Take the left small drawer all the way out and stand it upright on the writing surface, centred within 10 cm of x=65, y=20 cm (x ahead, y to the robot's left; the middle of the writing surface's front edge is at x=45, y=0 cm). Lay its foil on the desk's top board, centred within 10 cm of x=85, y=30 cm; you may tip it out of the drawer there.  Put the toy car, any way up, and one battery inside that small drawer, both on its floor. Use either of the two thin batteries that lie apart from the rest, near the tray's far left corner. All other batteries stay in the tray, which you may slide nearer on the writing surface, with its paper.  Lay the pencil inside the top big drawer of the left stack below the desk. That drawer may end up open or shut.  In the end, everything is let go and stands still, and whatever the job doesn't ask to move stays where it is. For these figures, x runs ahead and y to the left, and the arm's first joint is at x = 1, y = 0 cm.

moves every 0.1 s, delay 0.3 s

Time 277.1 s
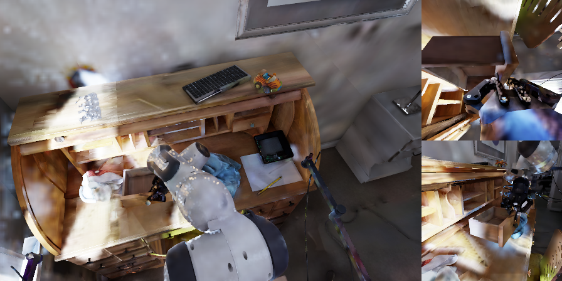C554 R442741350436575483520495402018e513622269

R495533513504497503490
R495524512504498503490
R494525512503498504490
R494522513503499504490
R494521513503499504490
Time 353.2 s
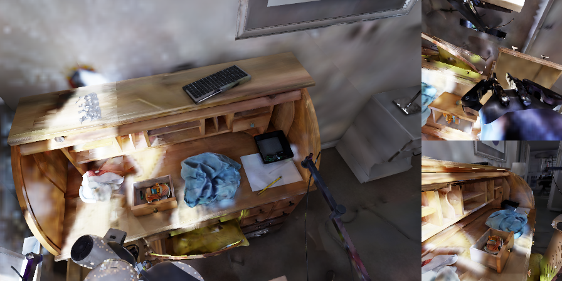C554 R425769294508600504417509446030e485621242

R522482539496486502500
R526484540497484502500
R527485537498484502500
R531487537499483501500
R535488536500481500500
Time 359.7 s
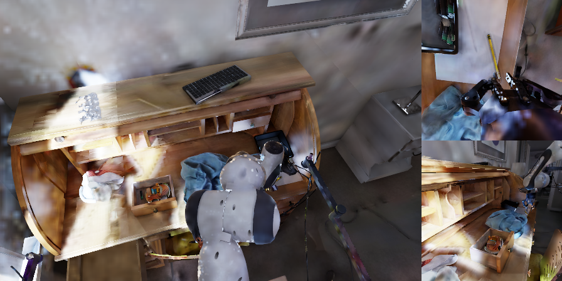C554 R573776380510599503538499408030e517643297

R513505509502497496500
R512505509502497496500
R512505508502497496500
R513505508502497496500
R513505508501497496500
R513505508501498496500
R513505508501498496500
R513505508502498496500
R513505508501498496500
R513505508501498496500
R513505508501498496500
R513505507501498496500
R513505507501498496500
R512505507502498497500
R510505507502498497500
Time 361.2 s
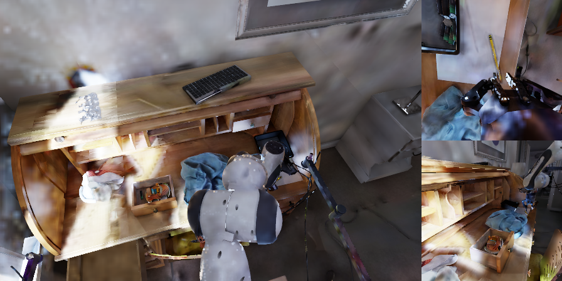C554 R574777381510599504539500408030e519643297

R509504506502498497500
R508504506501498497500
R508504506501498498500
R508504506501498498500
R508504506
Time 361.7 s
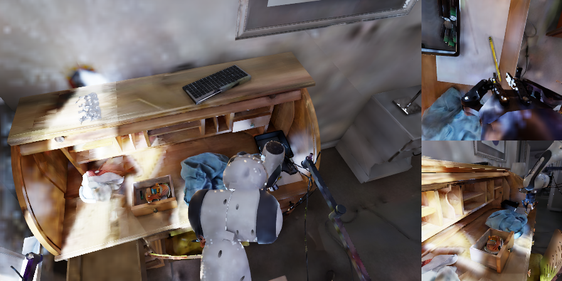C554 R575777382511599504539500408030e519644297

R509508506501497499492
R509512507500495500492
R511518507499491502494
R511521508498490503500
R510522508498489504500
R508519507498491504500e526514507
R505517506498493503500e525511505
R504514504498495503500
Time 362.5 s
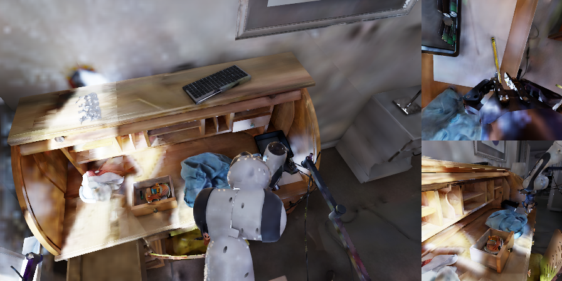C554 R577781383509600504545500411022e522646299

R504512503499496502500
R502512502499497501500
R501512502499497501500
R501511502e513507502
R502509502e513505501
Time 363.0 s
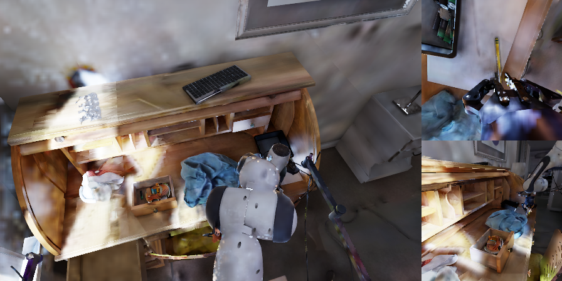C554 R578786384505600504551501414022e529649301

R504506501
R505504501500500499478
R503504501500501499478
R502504502500501499480
R501504501500501499491
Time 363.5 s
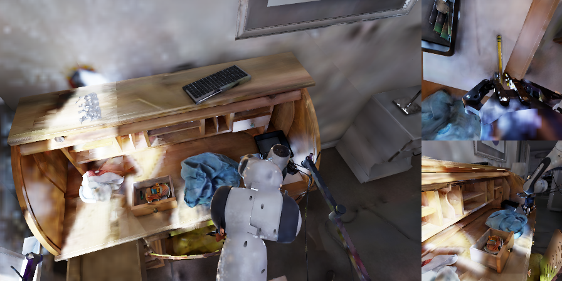C554 R577788384504600503553500415022e532650301

R502504501500501499494
R502504501500501499494
R502504501500501499494
R502504501
R502504501
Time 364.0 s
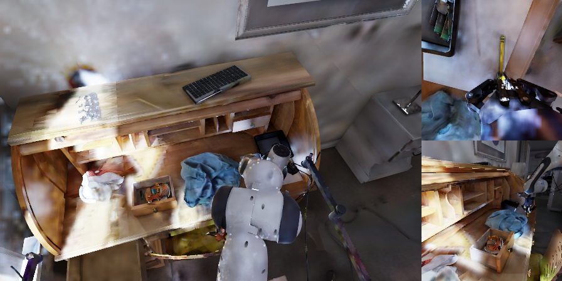C554 R578788384504600503553501415006e532650301

R502504501
R502504501
R502504501
R502504501
R502504501
R502504500
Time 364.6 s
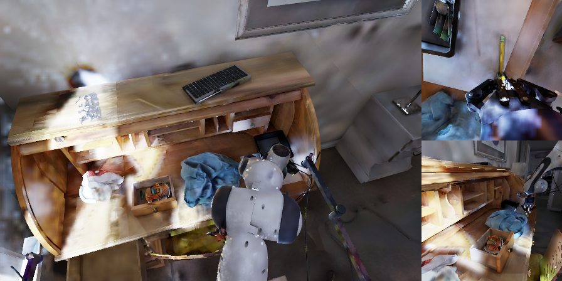C554 R578788384504600503552500415006e533650301

R502504500
R501504500
R501504500
R501503500
R498499499
R495495499
R487482498
R478469496
R466456489e487463474
R456446480499501501494e483452464
R453449467498502502494
R453454457497502503494
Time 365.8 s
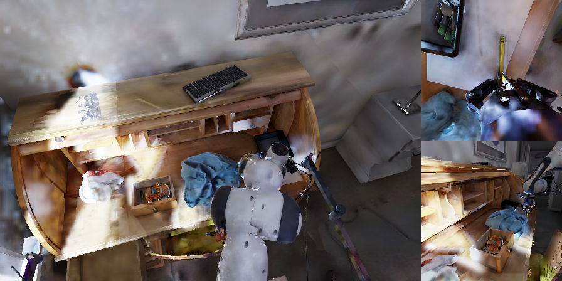C554 R576786386505600503552500415006e532649300

R455462451497503503494
R456468448496503503494
R457471447497503503494
R457472448497503503494
R468476456498503502494
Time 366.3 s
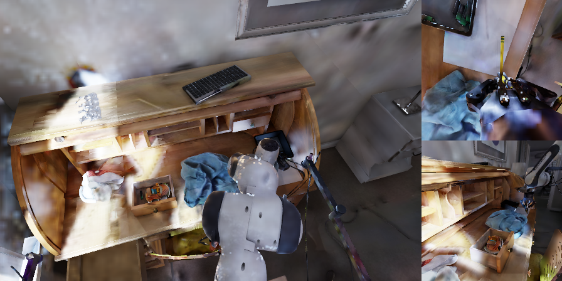C554 R562773381505600504550501414006e527637291

R468477458498503502494
R466478458498504502494
R462478456498504502494
R469481463499503502494
R467482463499503501494
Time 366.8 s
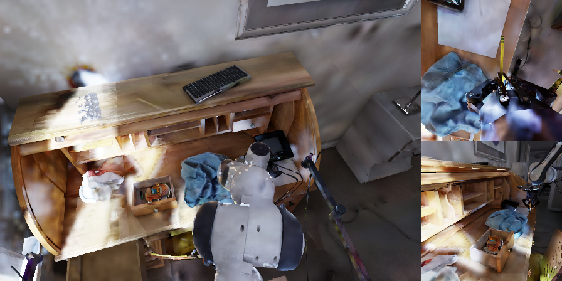C554 R550768370502600501547500412006e523629282

R465483462500504501494
R460483460500505501494
R468485467500504501494
R466486468500504501494
R464488468501505501494
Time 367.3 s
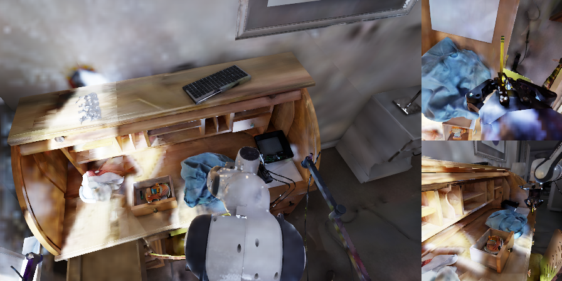C554 R538764362502600500543499410006e520624274

R458490467501505502494
R465491471501504502494
R463491471501504501494
R462491471501505501494
R457492469501506501494
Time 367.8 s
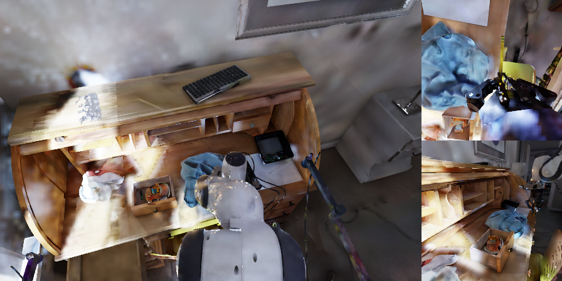C554 R525762354501600499538499408006e518620267

R465492473501504501494
R464493472501504501494
R463493472501505501494
R459493470501506501494
R467493474501505501494
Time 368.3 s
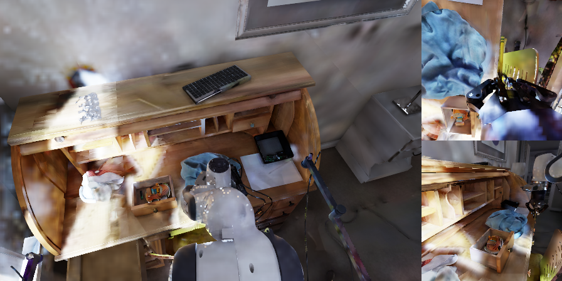C554 R512762348501600499533499406006e516618262

R466493473501505501494
R465493472501505501494
R460493470501506501494
R468493474501504501494
R467493473501504501494
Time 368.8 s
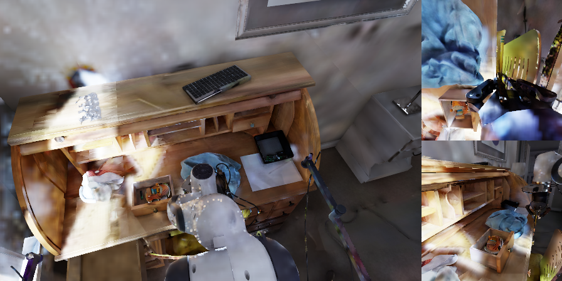C554 R498762342501600499527499404006e514617259

R467493473501505501494
R462494471501506501494
R471494475501504500494
R470495474501504500494
R469495473501505500494
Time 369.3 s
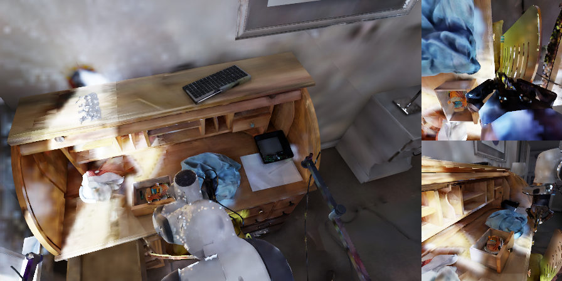C554 R484762336500600499521499402006e512617256

R464496471501506500494
R472495475501505500494
R471496475501505500494
R470497475501505500494
R465498473501506500494
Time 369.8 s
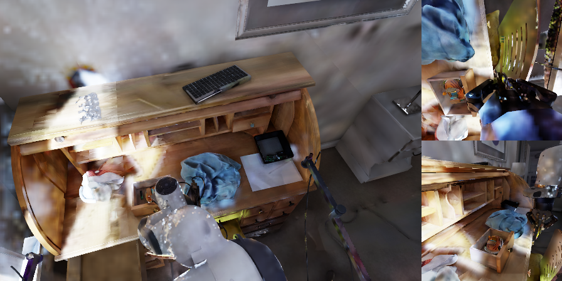C554 R470762330501600500515499401006e509616255

R473499477501504500494
R471500477501504500494
R470502477500505500494
R465503475500506500494
R472503480500505500494
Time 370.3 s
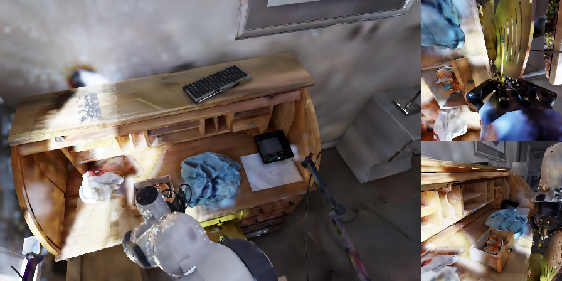C554 R458762323501600500509500400006e506616253

R470503481500505500494
R468504481501505499494
R463505478501506499494
R470505482500504499494
R469505481500504499494
